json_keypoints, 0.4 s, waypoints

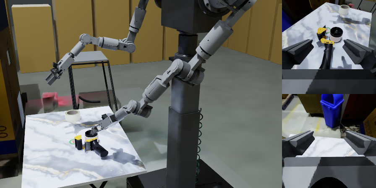R 735 -426 358, 73 4 -68, 3 -100 -2, 74. L 526 -104 147, 29 -71 -64, -92 -39 1, 74. Base. Camera 913 1364 908, -38 -86 -34, -92 40 0
{"right": {"points": [647.0, -430.1, 439.5, 733.5, -378.4, 359.1, 736.2, -472.6, 356.7]}, "left": {"points": [491.3, -18.8, 223.4, 483.0, -122.5, 147.3, 569.8, -86.0, 146.4]}, "base": [0.0, 0.0, 0.000]}

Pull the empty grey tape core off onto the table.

{"right": {"points": [648.1, -430.1, 436.9, 734.6, -378.4, 356.4, 737.3, -472.6, 354.1]}, "left": {"points": [496.5, -18.5, 204.0, 482.3, -121.2, 127.4, 571.2, -90.0, 127.0]}, "base": [-0.2, -0.1, 0.000]}
